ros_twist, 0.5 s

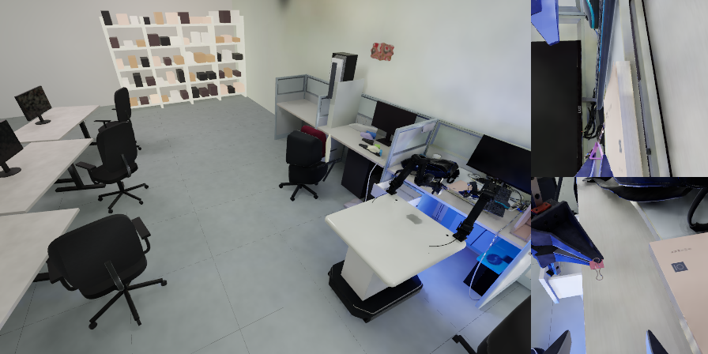R 389 -53 447, 17 90 -40, 98 -19 -2, 49. L 383 66 407, 72 -68 -14, -14 5 -99, 6. Camera -1858 -800 1719, 38 74 -55, 89 -45 0

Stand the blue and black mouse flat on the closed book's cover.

right_twist: {linear: {x: 0.019, y: -0.065, z: 0.011}, angular: {x: -0.08, y: 0.03, z: -0.14}}
right_gripper: {position: 0.068}
left_twist: {linear: {x: -0.005, y: 0.100, z: -0.016}, angular: {x: -0.19, y: 0.26, z: 0.29}}
left_gripper: {position: 0.000}
